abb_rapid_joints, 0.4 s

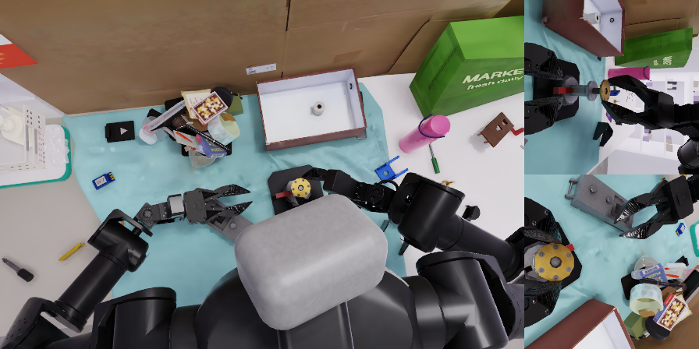R joints 15 -55 19 -154 -26 59 17, 248 -72 134, 28 61 -74, 91 -42 1, 50. L joints 14 57 -30 -106 25 -20 -44, 241 72 118, 9 -96 -25, -100 -9 0, 21. Camera 139 44 1116, 16 -2 -99, -12 -99 0
T_ROB_R: MoveAbsJ [15.3,-54.9,19.3,-153.7,-26.5,59.1,17.0], vmax, fine, tool0;
T_ROB_R: g_MoveTo 49.9;
T_ROB_L: MoveAbsJ [14.4,57.0,-30.4,-106.2,25.5,-19.6,-43.9], vmax, fine, tool0;
T_ROB_L: g_MoveTo 21.3;

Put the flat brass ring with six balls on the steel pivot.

T_ROB_R: MoveAbsJ [15.5,-55.1,20.3,-152.7,-25.6,57.8,17.1], vmax, fine, tool0;
T_ROB_R: g_MoveTo 8.5;
T_ROB_L: g_MoveTo 22.5;
